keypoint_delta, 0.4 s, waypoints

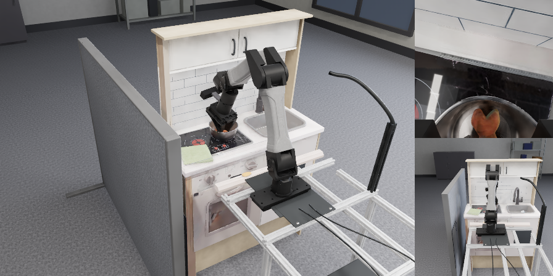R 73 781 1293, -25 93 27, 74 0 67, 35. Camera 801, 0 53 85, 100 -1 0

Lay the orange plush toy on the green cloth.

R498499501513497523475497488
